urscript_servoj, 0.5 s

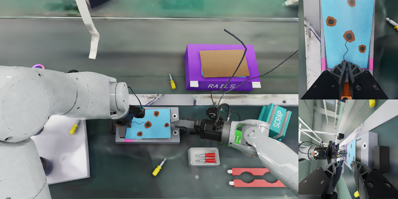R joints -99 -16 68 -116 126 37 12, 318 -100 84, 25 91 -33, 0 -34 -94, 25. L joints 133 88 -109 -114 -99 11 -20, 337 72 40, 0 -14 -99, -100 -1 0, 0. Camera 96 -2 859, 38 0 -92, 1 -100 1
servoj([-1.7344, -0.2808, 1.1893, -2.0173, 2.2016, 0.6414, 0.2076]) # right
rq_move(175) # right
servoj([2.3293, 1.5319, -1.8993, -1.9840, -1.7214, 0.1867, -0.3450]) # left
rq_move(255) # left

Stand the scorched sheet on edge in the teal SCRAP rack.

rq_move(178) # right
servoj([2.3443, 1.5348, -1.8957, -1.9815, -1.7188, 0.1822, -0.3323]) # left
